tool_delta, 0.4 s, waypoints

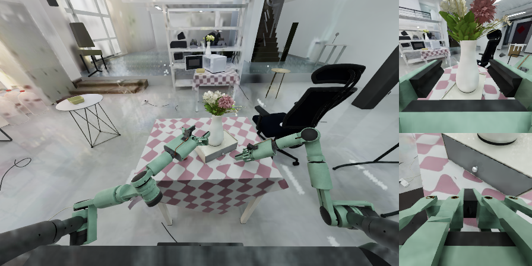R 213 558 469, -66 70 25, 36 0 93, 0. L 8 377 488, 60 3 80, 80 -1 -60, 74. Camera 615, 0 63 78, 100 1 0

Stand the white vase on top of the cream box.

done
